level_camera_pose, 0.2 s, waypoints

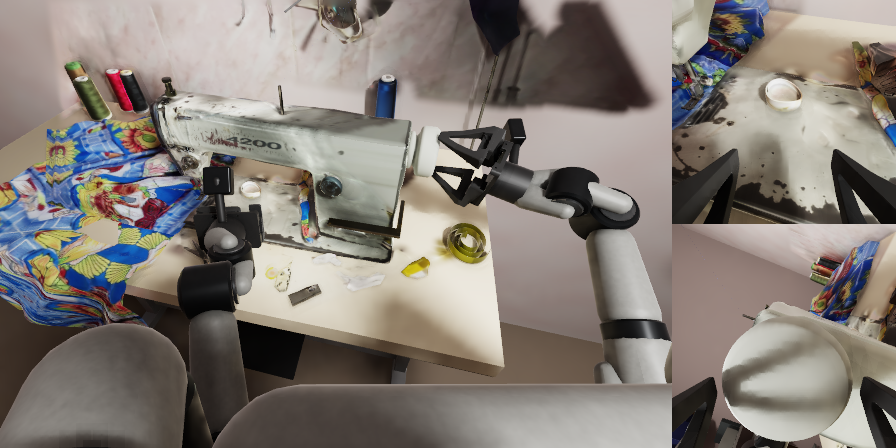R 171 313 458, -87 -11 48, 8 93 35, 89. L -182 432 454, -5 35 94, 100 0 6, 58. Base. Camera 494, 0 72 70, 100 0 0
R543578365413489548508593535089 L454608364495535594600500506058 B500500500

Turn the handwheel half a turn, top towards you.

R541578365413489548508593535089 L454608364495535594600500506059
